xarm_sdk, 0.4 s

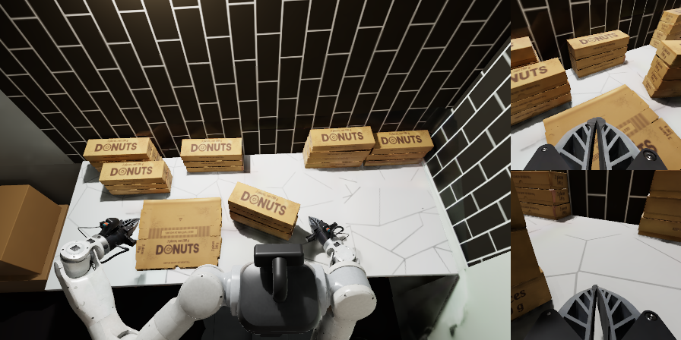R 354 -178 43, 83 41 -39, 45 -89 2, 0. L 261 502 277, 71 -40 -57, -49 -87 1, 0. Camera -141 44 1348, 50 2 -87, 0 -100 -2
right.set_servo_cartesian([354.1, -178.2, 43.0, 177.7, -67.2, 28.8])
right.set_gripper_position(0)
left.set_servo_cartesian([261.1, 501.7, 277.0, 179.4, -55.0, -28.7])
left.set_gripper_position(0)

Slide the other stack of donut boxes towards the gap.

right.set_servo_cartesian([255.7, -143.7, 30.1, 179.1, -64.0, 35.1])
left.set_servo_cartesian([261.2, 501.6, 277.0, 179.5, -54.9, -28.8])
